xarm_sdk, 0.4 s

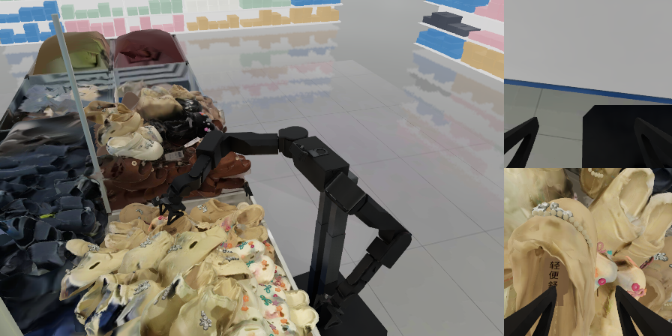R 741 -148 1129, 49 -2 -87, 27 -95 18, 60. L 206 280 713, 71 -1 -70, -1 -100 0, 99. Base. Camera 903 1134 2191, -33 -77 -55, -92 40 0
right.set_servo_cartesian([740.6, -147.8, 1129.4, 168.5, -27.1, 21.1])
right.set_gripper_position(514)
left.set_servo_cartesian([206.2, 280.1, 712.8, 179.7, -45.4, -0.3])
left.set_gripper_position(845)
base.move(0.0, 0.0, 0.0)

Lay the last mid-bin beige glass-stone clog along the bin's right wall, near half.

right.set_servo_cartesian([751.2, -147.1, 1109.3, 168.6, -26.9, 21.1])
right.set_gripper_position(529)
left.set_servo_cartesian([206.2, 279.9, 712.8, 179.8, -45.5, -0.4])
left.set_gripper_position(844)
